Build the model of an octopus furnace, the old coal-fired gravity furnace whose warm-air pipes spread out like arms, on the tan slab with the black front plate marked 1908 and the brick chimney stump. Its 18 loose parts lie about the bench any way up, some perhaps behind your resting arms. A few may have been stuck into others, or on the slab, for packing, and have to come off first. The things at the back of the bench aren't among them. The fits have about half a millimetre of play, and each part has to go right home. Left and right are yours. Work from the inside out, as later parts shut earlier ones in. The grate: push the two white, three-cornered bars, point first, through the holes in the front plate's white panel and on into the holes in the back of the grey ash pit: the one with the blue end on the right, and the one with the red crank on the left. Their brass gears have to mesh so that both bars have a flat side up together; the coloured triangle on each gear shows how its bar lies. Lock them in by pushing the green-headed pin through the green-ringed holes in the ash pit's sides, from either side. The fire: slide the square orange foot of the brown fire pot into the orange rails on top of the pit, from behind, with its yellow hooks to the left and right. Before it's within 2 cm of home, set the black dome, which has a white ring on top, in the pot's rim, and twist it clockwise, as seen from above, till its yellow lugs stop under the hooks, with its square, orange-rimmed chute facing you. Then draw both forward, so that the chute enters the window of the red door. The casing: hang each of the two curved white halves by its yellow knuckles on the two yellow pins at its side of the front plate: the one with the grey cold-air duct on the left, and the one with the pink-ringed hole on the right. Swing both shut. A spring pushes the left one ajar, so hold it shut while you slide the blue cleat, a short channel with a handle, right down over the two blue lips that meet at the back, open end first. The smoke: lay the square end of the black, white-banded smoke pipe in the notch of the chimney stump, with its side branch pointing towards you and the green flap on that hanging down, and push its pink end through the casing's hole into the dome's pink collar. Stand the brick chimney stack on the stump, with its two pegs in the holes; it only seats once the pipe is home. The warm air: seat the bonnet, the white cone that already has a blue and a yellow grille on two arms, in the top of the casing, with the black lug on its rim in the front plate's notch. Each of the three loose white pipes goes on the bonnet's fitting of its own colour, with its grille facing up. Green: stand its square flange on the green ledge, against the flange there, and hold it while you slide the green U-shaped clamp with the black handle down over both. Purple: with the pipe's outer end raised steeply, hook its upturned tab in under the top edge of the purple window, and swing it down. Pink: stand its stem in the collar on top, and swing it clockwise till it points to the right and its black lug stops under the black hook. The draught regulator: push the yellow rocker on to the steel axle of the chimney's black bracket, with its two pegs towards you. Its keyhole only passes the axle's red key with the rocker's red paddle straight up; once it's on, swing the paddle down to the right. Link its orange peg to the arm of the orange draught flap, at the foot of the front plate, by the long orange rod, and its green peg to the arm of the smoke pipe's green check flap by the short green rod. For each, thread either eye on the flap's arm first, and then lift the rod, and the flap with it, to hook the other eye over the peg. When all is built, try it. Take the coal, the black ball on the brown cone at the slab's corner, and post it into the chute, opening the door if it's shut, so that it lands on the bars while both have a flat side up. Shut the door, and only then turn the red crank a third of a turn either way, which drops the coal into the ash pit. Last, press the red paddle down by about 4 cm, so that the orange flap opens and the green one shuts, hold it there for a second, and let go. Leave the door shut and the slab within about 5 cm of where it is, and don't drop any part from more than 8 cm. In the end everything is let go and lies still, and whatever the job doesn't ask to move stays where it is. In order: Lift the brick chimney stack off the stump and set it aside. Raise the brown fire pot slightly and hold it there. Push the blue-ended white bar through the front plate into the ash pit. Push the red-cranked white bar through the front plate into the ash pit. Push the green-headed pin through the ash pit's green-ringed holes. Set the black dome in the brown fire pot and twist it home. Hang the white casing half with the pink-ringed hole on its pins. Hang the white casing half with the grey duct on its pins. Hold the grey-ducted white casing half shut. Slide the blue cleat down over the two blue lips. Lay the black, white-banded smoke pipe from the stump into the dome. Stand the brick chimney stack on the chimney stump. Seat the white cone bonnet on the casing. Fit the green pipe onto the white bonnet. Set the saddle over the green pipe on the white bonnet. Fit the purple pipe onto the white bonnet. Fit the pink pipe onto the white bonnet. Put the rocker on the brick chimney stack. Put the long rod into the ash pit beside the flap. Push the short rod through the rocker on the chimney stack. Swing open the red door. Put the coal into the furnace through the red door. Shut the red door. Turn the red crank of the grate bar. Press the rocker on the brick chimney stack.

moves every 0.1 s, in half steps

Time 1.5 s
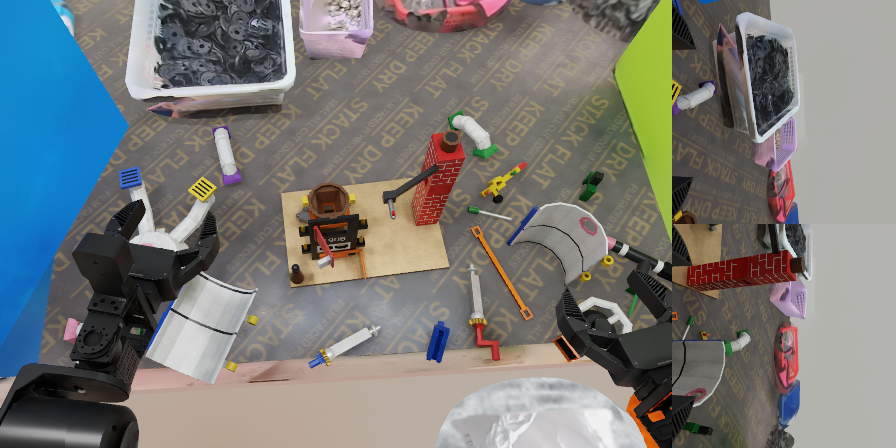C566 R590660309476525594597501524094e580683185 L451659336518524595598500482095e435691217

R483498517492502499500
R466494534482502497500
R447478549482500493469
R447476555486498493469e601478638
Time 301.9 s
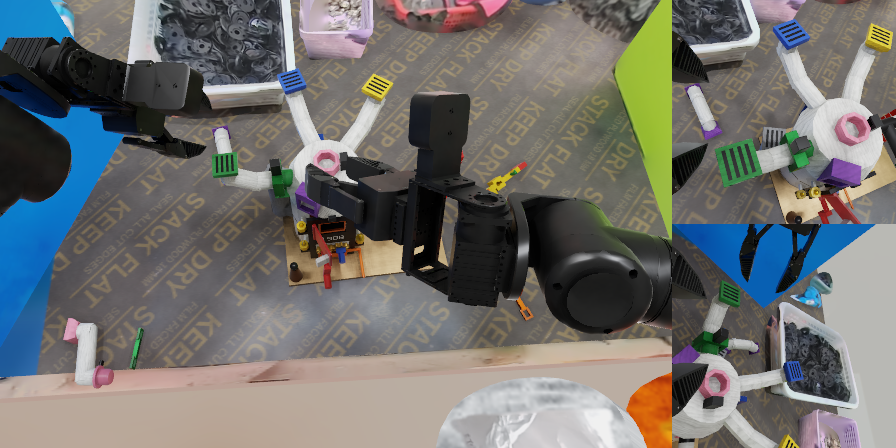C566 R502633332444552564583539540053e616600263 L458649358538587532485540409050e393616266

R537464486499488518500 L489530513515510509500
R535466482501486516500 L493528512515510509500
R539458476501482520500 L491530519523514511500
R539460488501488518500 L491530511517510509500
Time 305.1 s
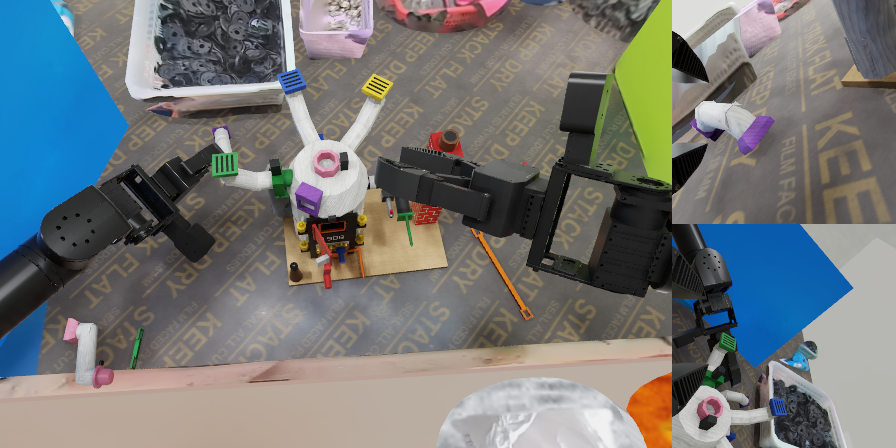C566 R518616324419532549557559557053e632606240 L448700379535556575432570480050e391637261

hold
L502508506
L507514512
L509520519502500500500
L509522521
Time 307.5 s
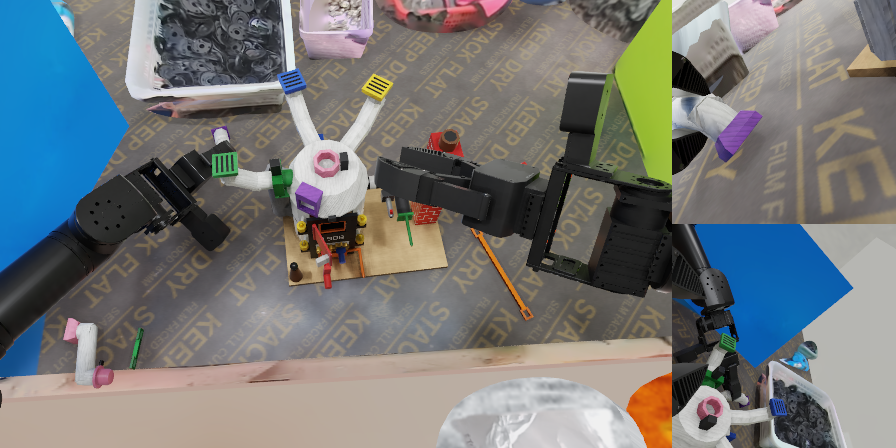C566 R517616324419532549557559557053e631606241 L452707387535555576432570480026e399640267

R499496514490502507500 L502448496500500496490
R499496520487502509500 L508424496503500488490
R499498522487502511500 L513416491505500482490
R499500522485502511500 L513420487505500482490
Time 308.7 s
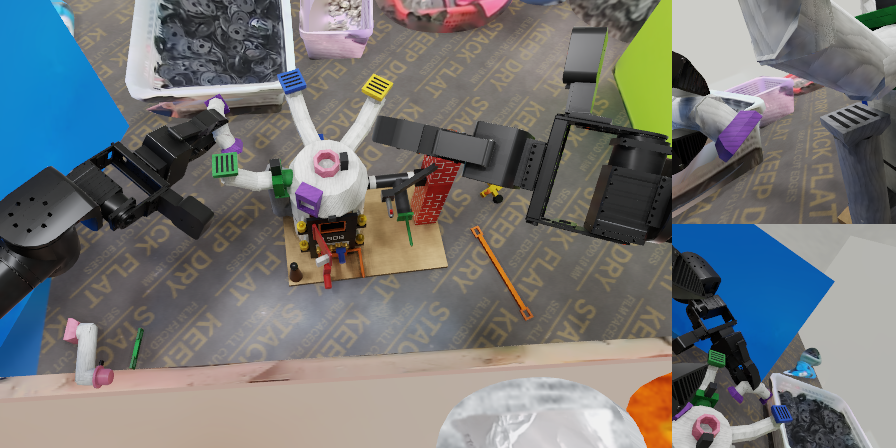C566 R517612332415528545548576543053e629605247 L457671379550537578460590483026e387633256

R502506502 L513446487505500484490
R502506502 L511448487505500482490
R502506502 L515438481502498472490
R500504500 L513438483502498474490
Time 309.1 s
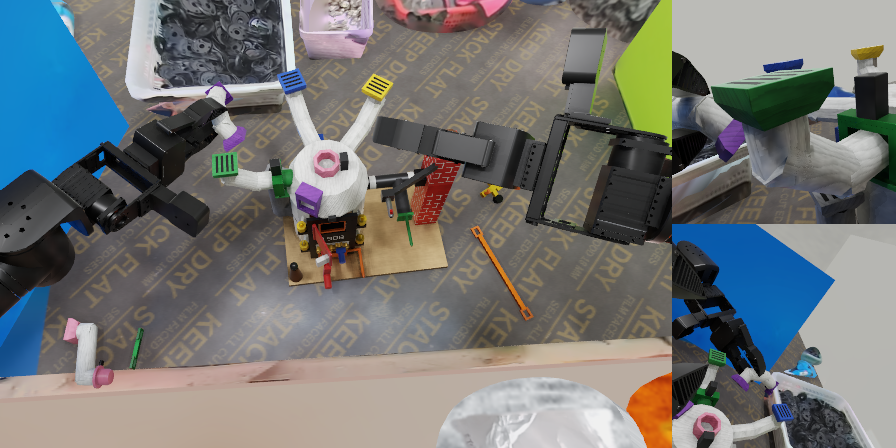C566 R517613332415529545548576543053e629605247 L460660376554527579475596484026e384633253

L519440481504498472490e491508481
L521434477504498466490e491512479
L515456483503500478490
L513456483502498476490
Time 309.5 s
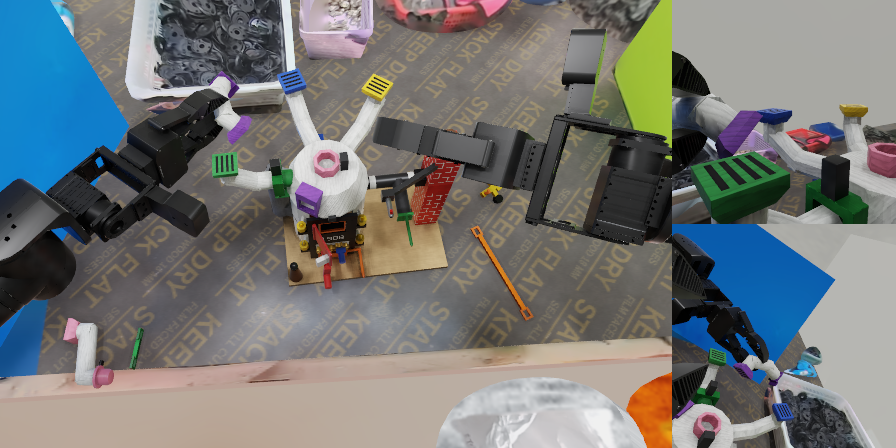C566 R517613332415529545548577542053e629605247 L463650372557515581494599486026e383634249

L519442479502496466490
L517456483501498478490
L517460483501498478490
L519446479498496466490
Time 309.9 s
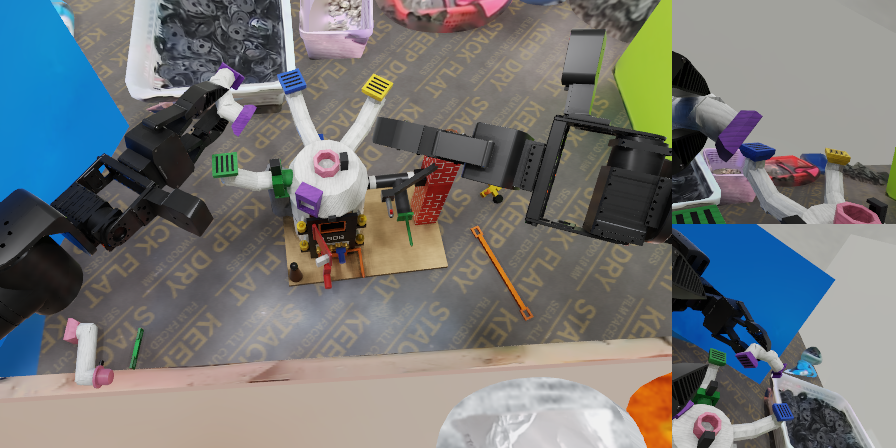C566 R517613332415529545548577542053e629605247 L466642369557505582511598486026e382634248

L526436472497496460490
L526436472498496462490
L528440472496496462490
L528440470496494462490
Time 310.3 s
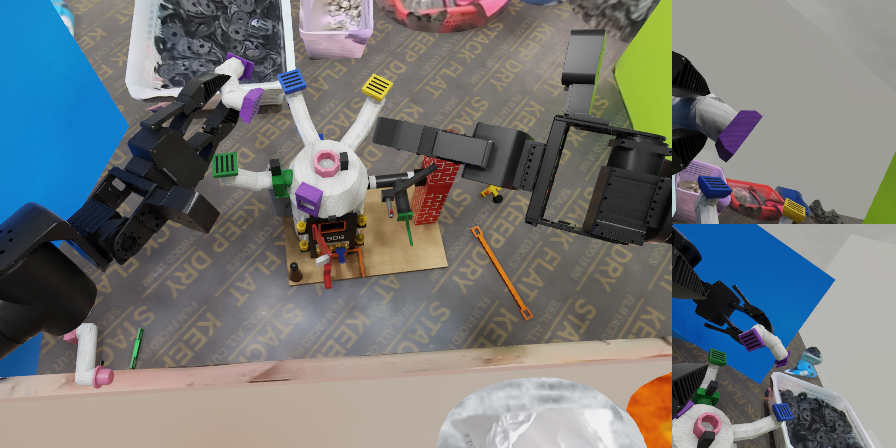C566 R517613332415529545548577542053e629605247 L471629363552491585542589484026e382635247

L532442470494494462490
L534444468492496462490
L534444468490496463490
L534446468488494465490
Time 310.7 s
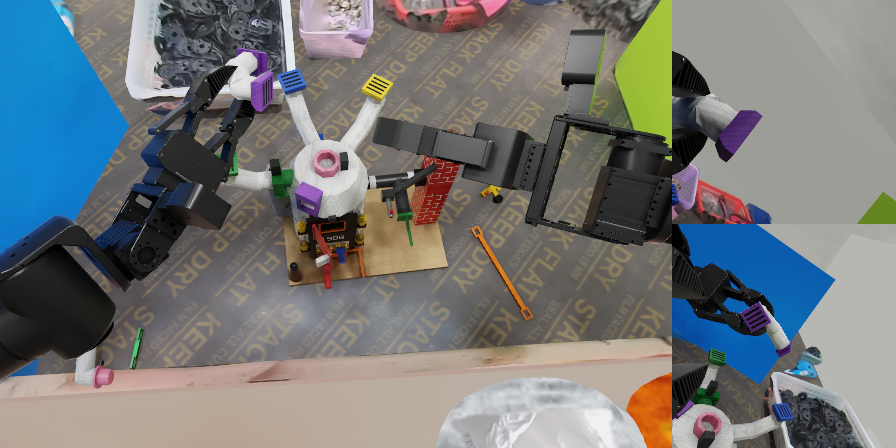C566 R517613332415529545548577542053e629605247 L476619358545485588565573480026e384637249

L536446468484496467490e526528528
L538448468482496467490e532530536
L536450466482494467490
L540454465480496469490
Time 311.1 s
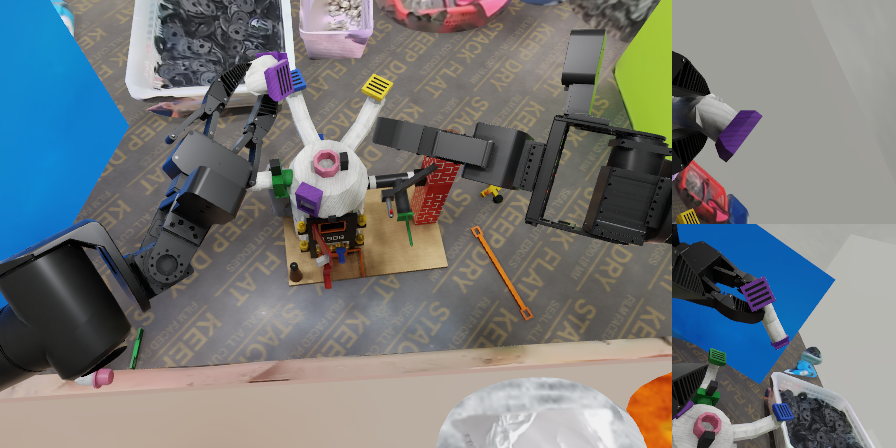C566 R517613332415529545548577542053e629605247 L484612351538490592581553473026e391642257

L540456465476498471490
L540460467472498476490
L542470467471500482490
L544480471469502484490
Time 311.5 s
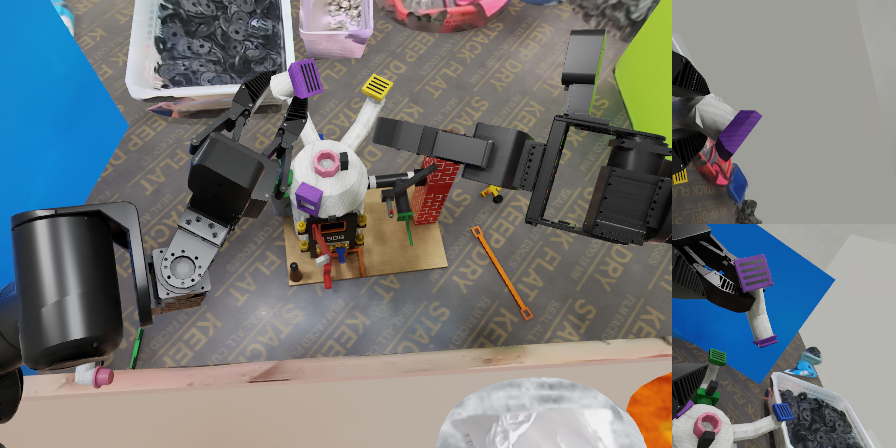C566 R517613332415529545548577542053e629605247 L491609345536503593587535465026e401643268

L541512477469504490490
L537536486472506496490
L527542490478504501490e529504516
L522538495484502503490e523510511
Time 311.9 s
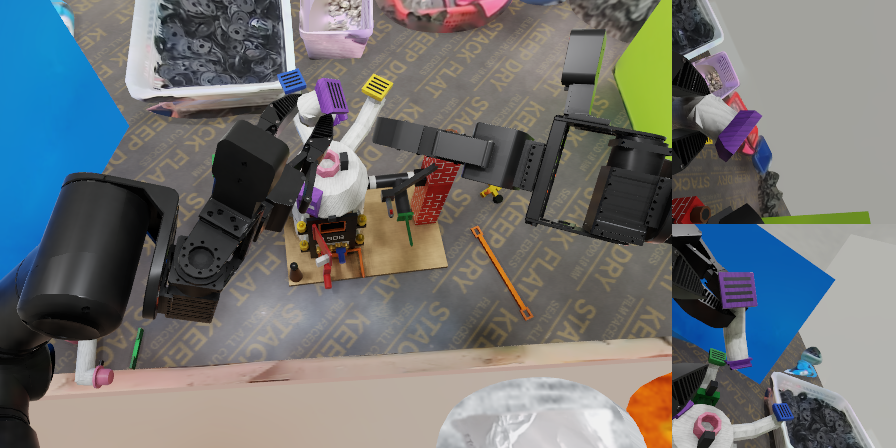C566 R517613332415529545548577542053e629605247 L499615341539521589587523456026e410643274

L516536497488504501490
L512536499490504501490
L510530499492502502490
L508524499494500502490
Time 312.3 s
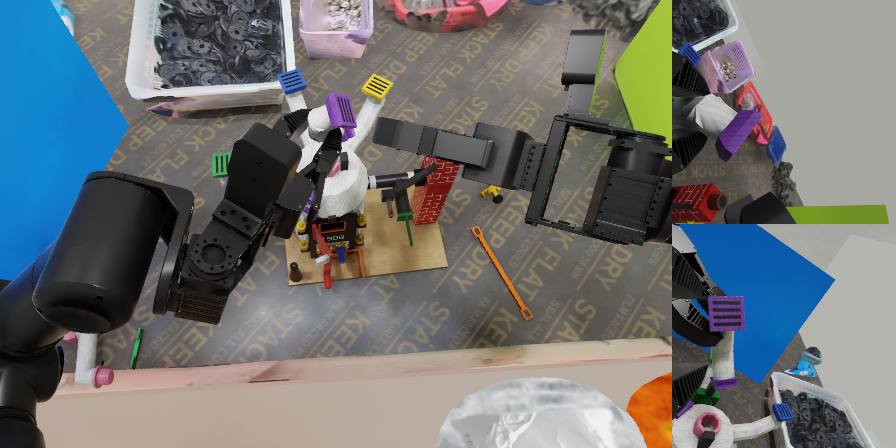C566 R517613332415529545548577542053e629605247 L501621340541527587586521453026e411644274

L508518499496502500490
L506514500
L504512500496500500490
L504510498
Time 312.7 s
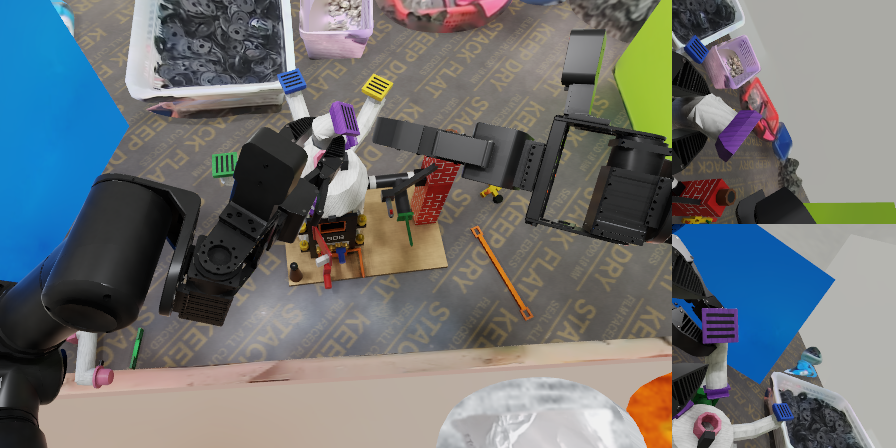C566 R517613332415529545548577542053e629605247 L502625340541530586585521452026e412646274

L506508500496502500490
L504510500
L504506500
hold
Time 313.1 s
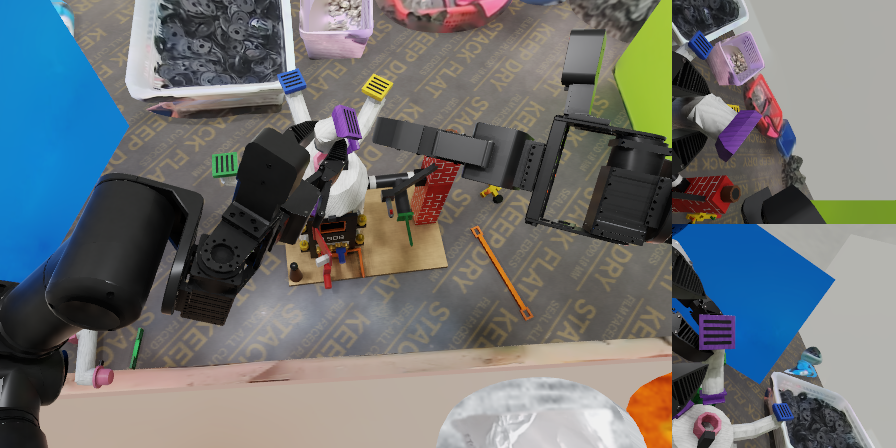C566 R517613332415529545548577542053e629605247 L503627340542531585585520451026e412646274

Le496492502
Le496492500
hold
hold
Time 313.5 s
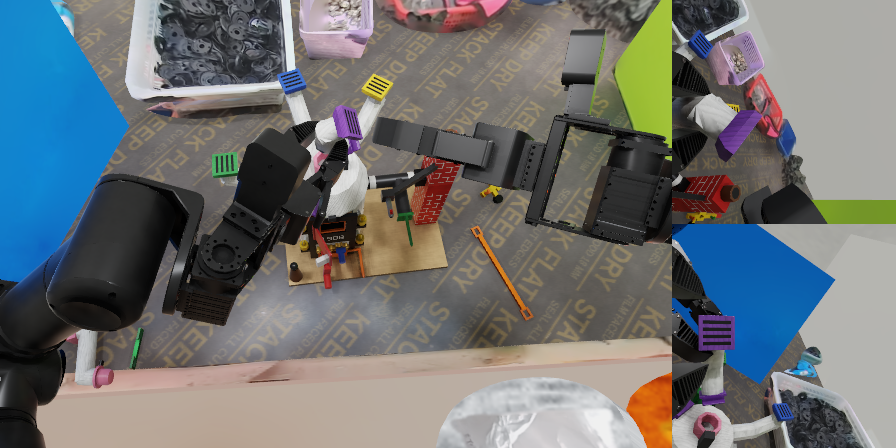C566 R517613332415529545548577542053e628605247 L503627340542531585585520451026e411645274

hold
R492502504
R483506511
R473512516498500498500
R473512518
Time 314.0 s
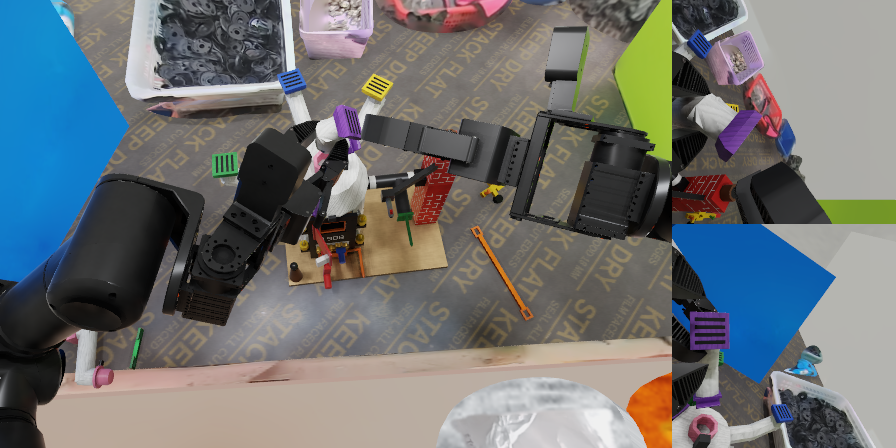C566 R513614334416529545549576542053e627604250 L503626340542531585585520451026e411645274

R475510514
R487506509
R488506507
R489504509
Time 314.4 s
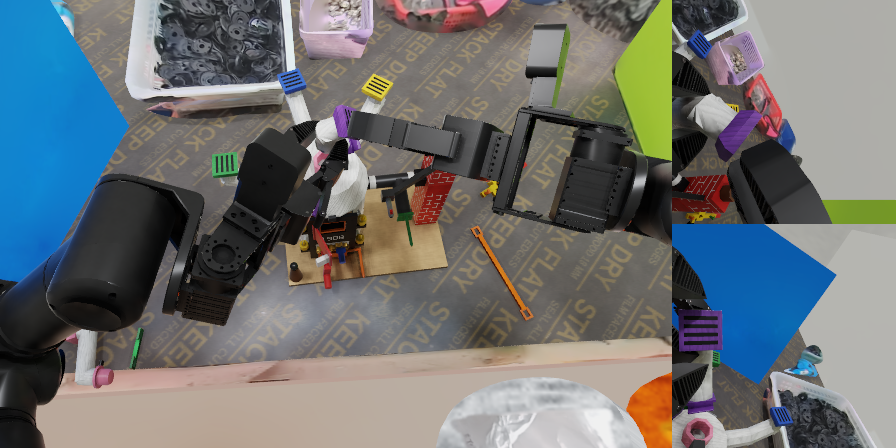C566 R510616336416530545549576542053e625604253 L503626340542531585585520451026e411645274

R486506507
R489504509
R488504507
R490504507
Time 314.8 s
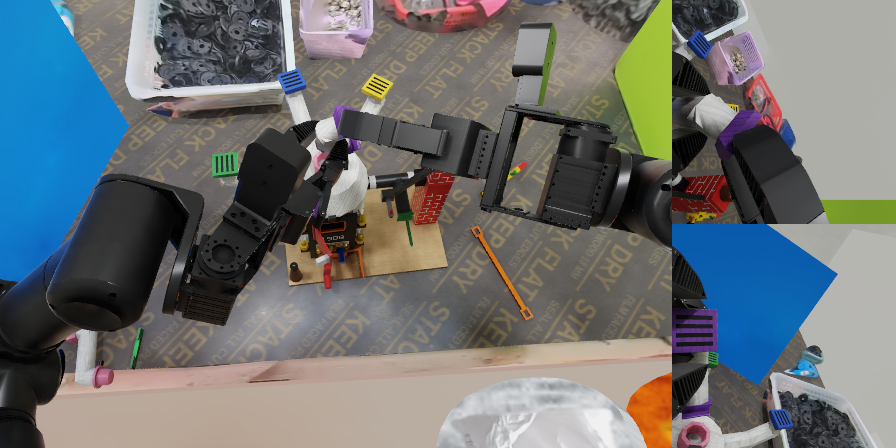C566 R508617337416530545549576542053e624604255 L503626340542531585585520451026e411645274

R490504507
R492502506
R496502502498498500460
R500500502500500500460
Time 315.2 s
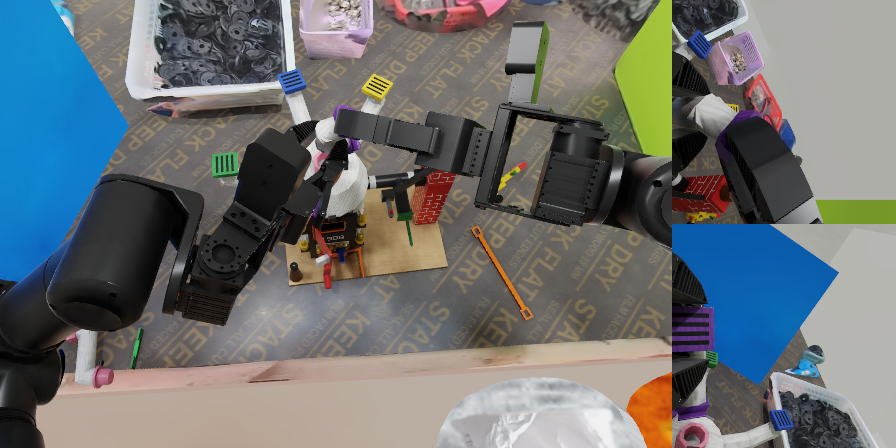C566 R506617338415530544549577542040e623604256 L503626340542531585585520451026e411645274

R500498500500500500460
R500500502500500500465
R500500502500500500465
R500500502500500500465
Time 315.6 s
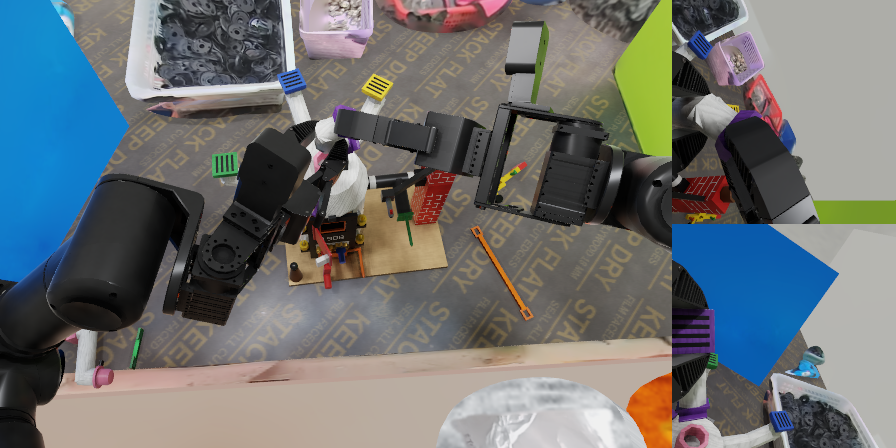C566 R506617337415530544549577542036e623604256 L503627340542531585585520451026e411645274

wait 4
L500500500500500500514
L500500500500500500514
L500500500500500500513
L500502502500500500506
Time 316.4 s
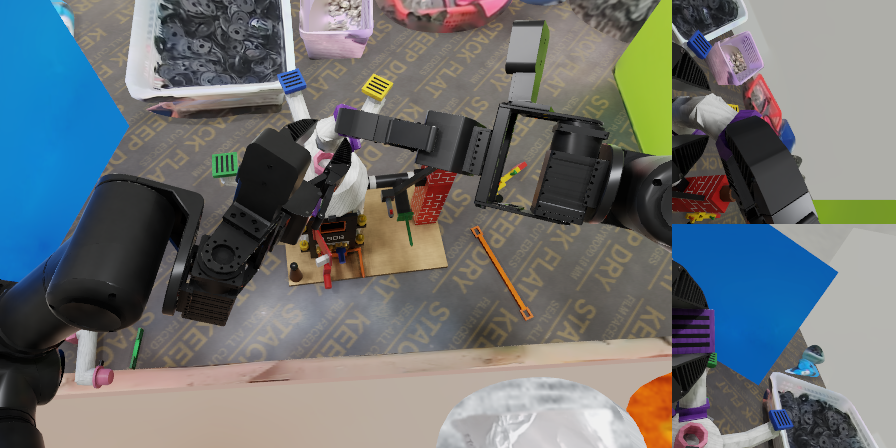C566 R507617338416530544549577542036e623604256 L503626340542531585585520451038e411645274

hold
hold
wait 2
L493496488
L486492475
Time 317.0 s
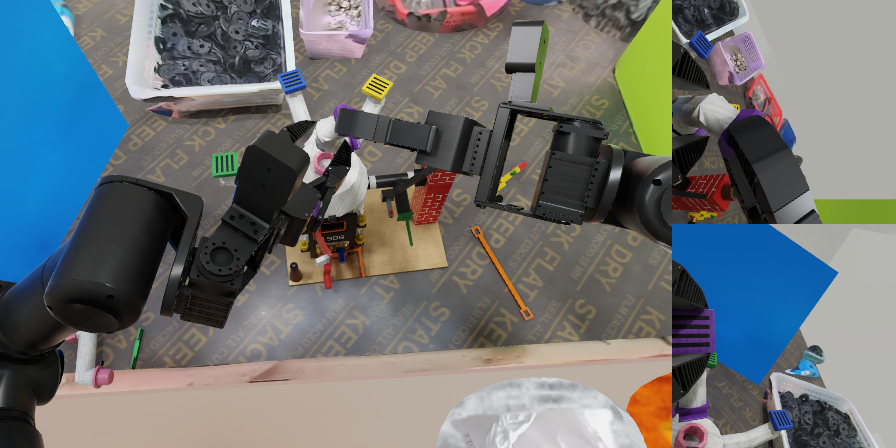C566 R507617338415530544549577542036e623604256 L502626338542531585585520451038e410645274

L484488469
L484488473
L489490477
L489490481e478478493
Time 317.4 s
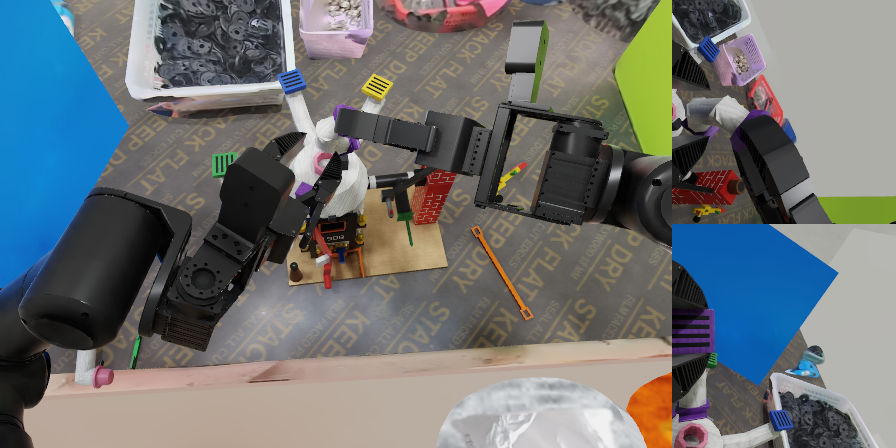C566 R506617338415530544549577542036e623604256 L500624333542531585585519451038e407644272

L491492485e476476494
L493496486
L495498486
L495496486
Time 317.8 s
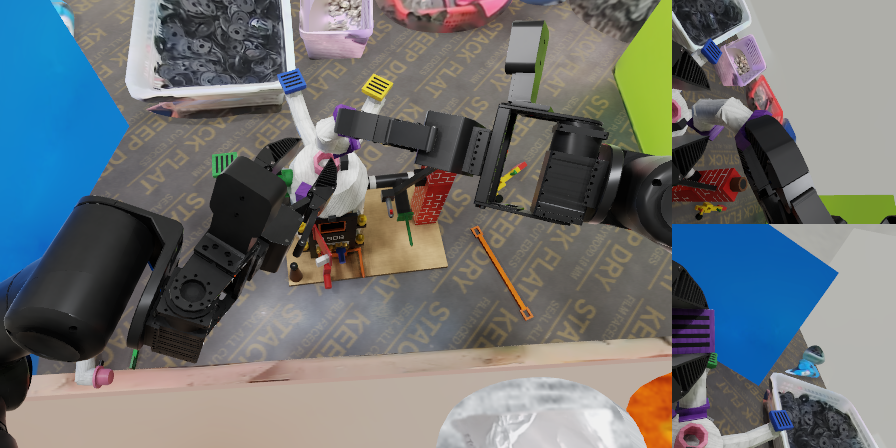C566 R506617338415530544549577542036e623604256 L498623331542531585585520451038e404641271

L493494486e482478495
L496496492e484480495
hold
hold
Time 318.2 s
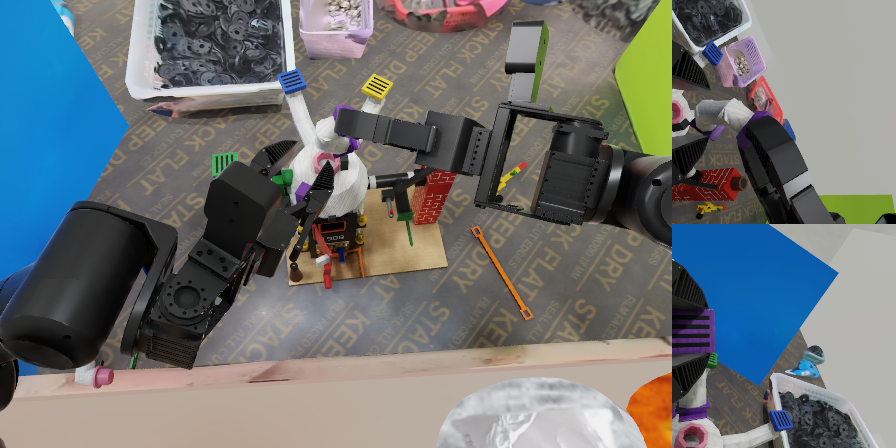C566 R506617338415530544549577542036e622604257 L498622330542531585585520451038e401639270

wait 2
R492512493500492496490 L481510489492502499500
R483522485499486490490 L463518480484504495500
R477532483497482486490 L444520475479502491500
R475534482497478484490 L438522472477504489500
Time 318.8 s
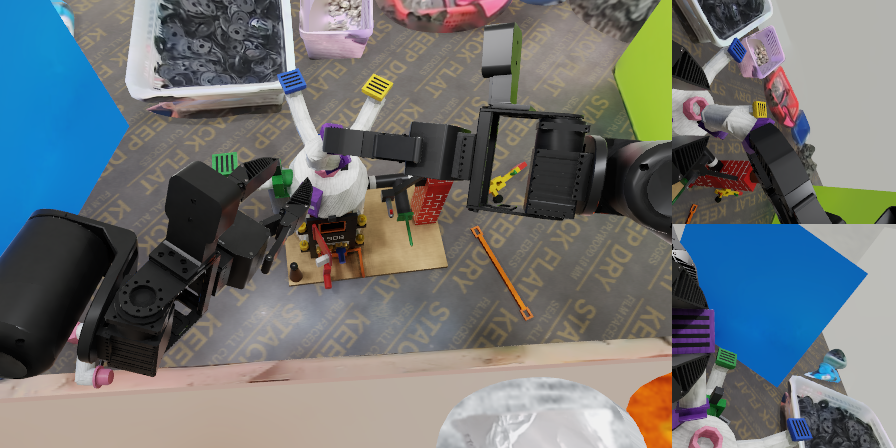C566 R502622334413536534549574547036e620603260 L490626325547539579584510446038e393638262

R477532483499480486490 L440522474479504491500
R479532485499482486490 L438522476479502491500
R477536483497480484490 L438526472477504491500
R477532485497480484490 L438522474479502491500
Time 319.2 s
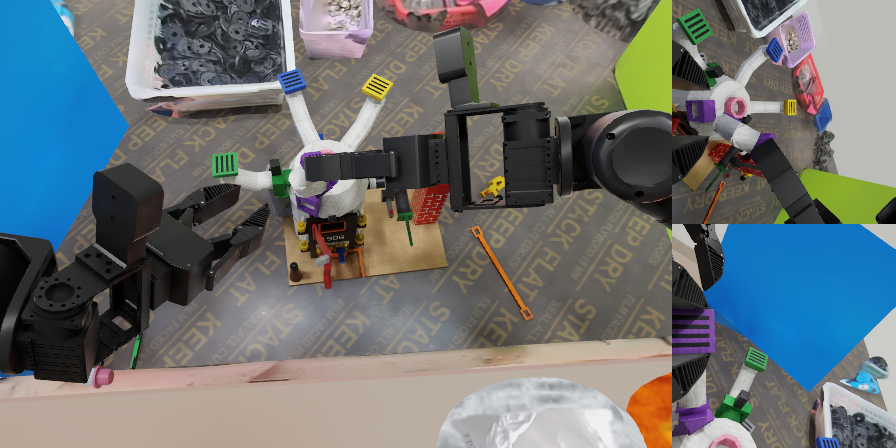C566 R497629329413546519549569553036e613600266 L479631319552548571582496442038e382635247

R479530485499480486490 L436524474480502493500
R479532483499478484490e460498533 L436528472477504491500
R479532483499480484490 L438526476477502491500
R475530486497482486490 L438526476477502491500e489508447
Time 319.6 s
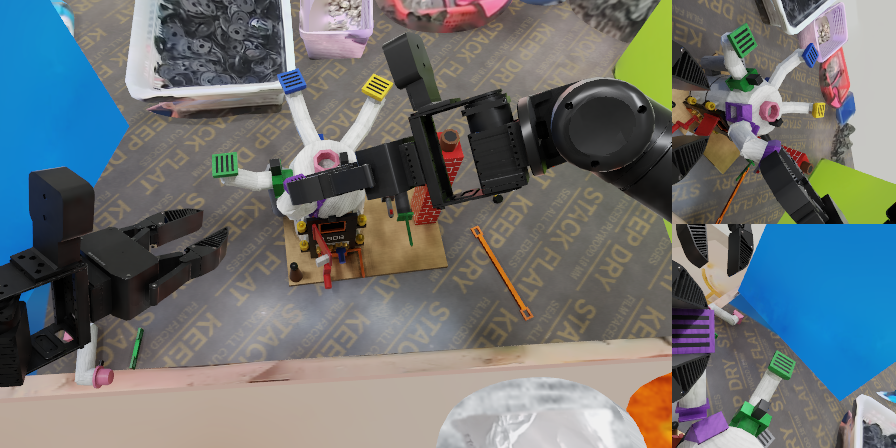C566 R492636325417555506547565560036e605599273 L468636312558554561579482441038e376633232

R475534484497480486490 L436528472477504491500e498528464
R477534483499480486490 L436526476477502491500
R479532485499480486490 L440524476477502489500
R477532483497478484490 L438522474477504489500
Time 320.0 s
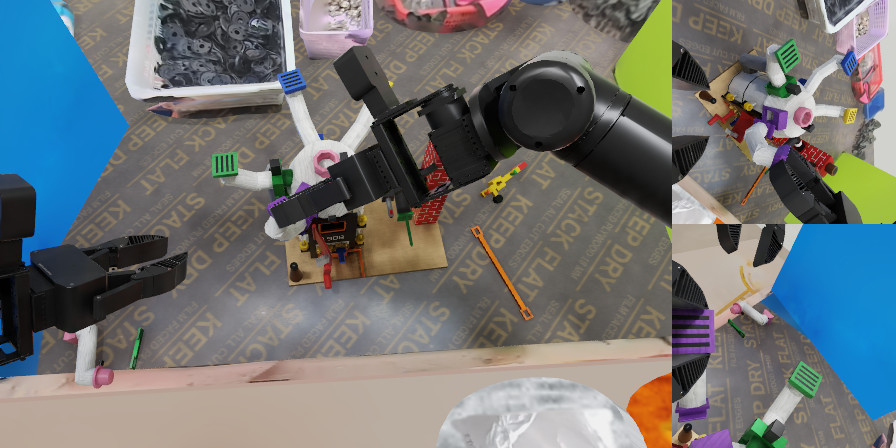C566 R487643320423563492543561566036e595597279 L456641306563560549575468442038e376638227

R477532485497480486490 L442520476477504489500
R490528507499484486490 L440522476477504489500
R502528526499484488490 L440524472477504491500
R504522532499486490490 L444520475479502491500e495490478
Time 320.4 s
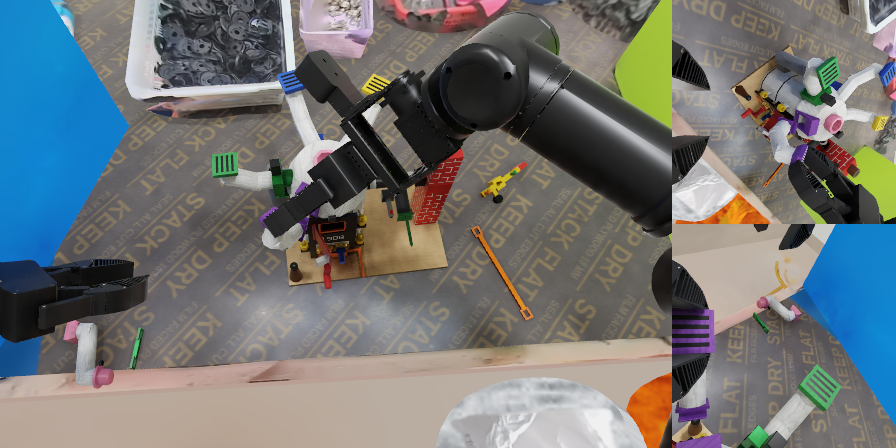C566 R485648320430569482539558571036e584596283 L446645301568562538571456445038e376640224

R501512520500494494490 L465512486488502495500e493486480
R501504510 L469512490490500497500
R502500504 L471512486490502495500
R502500502 L469512488490500497500
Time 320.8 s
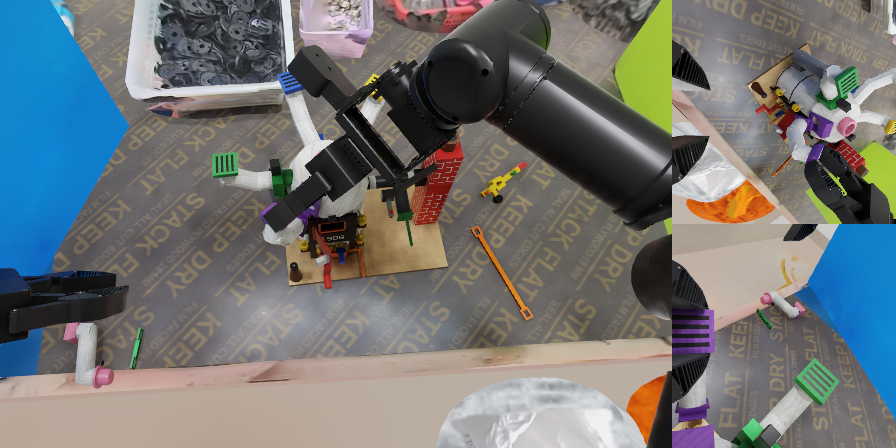C566 R485650322433571479539558572036e579596284 L440648298572562531567448447038e375636220

L475510490492500499500
R504500504 L479510491492500499500
R502500502 L483508491494500498500
Re500486496 L486506493496500498500
